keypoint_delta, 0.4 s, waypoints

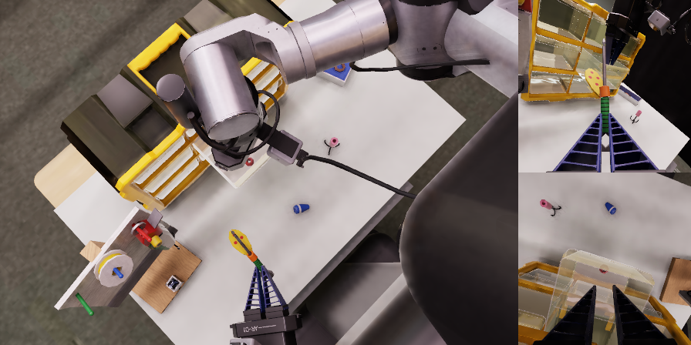R -25 814 198, 16 98 -8, -44 0 -90, 24. L 2 838 -13, -16 3 99, 90 -40 16, 10. Camera 1016, 0 98 19, 100 0 0

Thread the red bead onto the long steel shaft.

R500529500504499503500499495 L500500500491503499510495502
